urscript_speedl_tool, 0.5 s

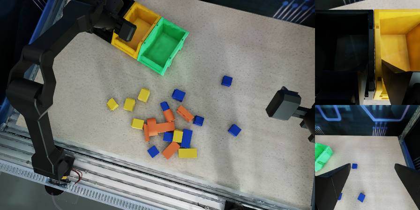R 344 461 118, 16 66 73, 97 2 -23, 86. L -143 685 454, 28 85 44, 84 0 -55, 17. Camera 750, 0 98 20, 100 0 0

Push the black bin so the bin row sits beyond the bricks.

speedl(in_tool([0.000, 0.000, 0.000, 0.00, 0.00, 0.00]), a=5) # right
rq_move(0) # right
speedl(in_tool([-0.004, 0.061, 0.000, 0.04, -0.01, -0.08]), a=5) # left
rq_move(248) # left
